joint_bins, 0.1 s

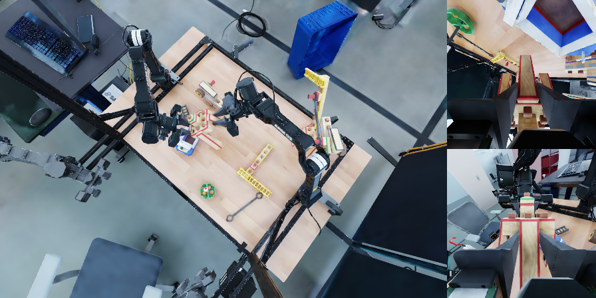R joints -10 112 96 -28 -53 -22, -36 55 250, -70 58 -42, 70 66 -25, 32. L joints -43 91 65 -44 -55 95, -124 124 185, 46 -69 -56, 70 67 -25, 31. Camera -271 -193 1109, 18 16 -97, 65 -76 0

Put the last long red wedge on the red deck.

128 128 129 126 129 127 157 128 128 128 128 128 128 0
